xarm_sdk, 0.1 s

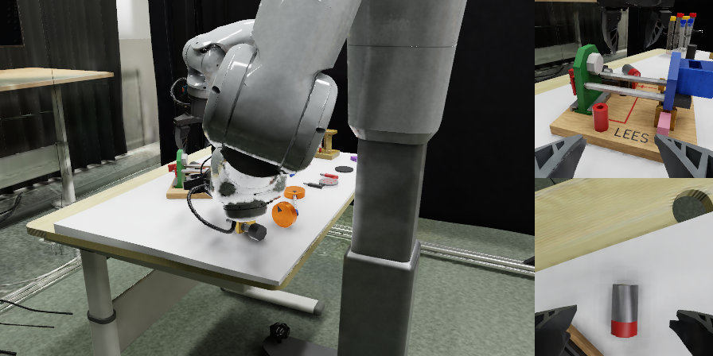R 549 -260 67, 24 -9 -97, -36 -93 -1, 72. L 371 -51 66, 69 -68 -27, -70 -71 0, 49. Camera -139 736 389, 41 -85 -32, -90 -43 0
right.set_servo_cartesian([549.2, -260.4, 66.7, -179.6, -14.9, -21.4])
right.set_gripper_position(779)
left.set_servo_cartesian([371.4, -51.2, 65.6, -179.3, -74.6, -45.3])
left.set_gripper_position(532)

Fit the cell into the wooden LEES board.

right.set_servo_cartesian([546.9, -260.1, 63.7, -179.6, -14.3, -21.9])
right.set_gripper_position(784)
left.set_servo_cartesian([371.3, -51.1, 65.6, -179.2, -74.6, -45.4])
left.set_gripper_position(539)
